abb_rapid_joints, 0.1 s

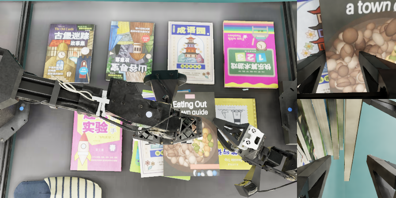R joints 51 21 61 -100 89 82, -59 -158 126, 48 88 1, -1 0 100, 45. L joints -10 27 -15 2 71 -102, -84 -41 139, 0 -14 -99, 2 -99 14, 39. Camera -169 0 809, 25 2 -97, 2 -100 -2
T_ROB_R: MoveAbsJ [51.3,21.2,61.3,-99.7,89.1,82.2], vmax, fine, tool0;
T_ROB_R: g_MoveTo 44.5;
T_ROB_L: MoveAbsJ [-10.0,27.1,-15.5,1.5,70.6,-101.6], vmax, fine, tool0;
T_ROB_L: g_MoveTo 39.2;

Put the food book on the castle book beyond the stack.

T_ROB_R: g_MoveTo 45.4;
T_ROB_L: MoveAbsJ [-9.1,28.9,-18.9,1.3,71.4,-101.3], vmax, fine, tool0;
T_ROB_L: g_MoveTo 38.1;
